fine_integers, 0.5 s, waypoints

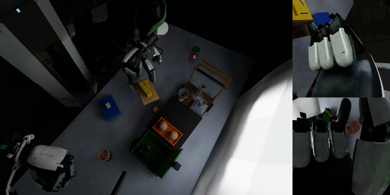R 391 -327 150, 25 -24 -94, -71 -71 -1, 24, tips 39 93 67, 40 44 72, 23 74 8, 39 72 -5, 53 72 -17. L 353 145 121, 44 -22 -87, -46 -89 -1, 70, tips 26 -119 75, 28 -24 79, 20 -74 9, 32 -73 -5, 47 -73 -20. Camera 578 -108 717, -26 32 -91, 77 63 0
39124,-32656,14996,27444,-11415,4967,2430,3936,9318,6699,3985,4366,7207,2339,7375,828,3868,7181,-489,5272,7236,-1675,35299,14525,12062,28504,-6990,7599,7009,2645,-11943,7456,2834,-2406,7856,1950,-7384,887,3205,-7279,-477,4730,-7272,-1997

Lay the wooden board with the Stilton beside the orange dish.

39116,-32635,14973,27462,-11423,4961,2937,3938,9257,6685,3982,4438,7183,2334,7374,822,3865,7181,-493,5272,7236,-1675,46975,14475,15448,29698,-2887,8230,2683,2646,-11942,7456,2834,-2406,7856,1950,-7384,887,3204,-7279,-477,4732,-7273,-1995
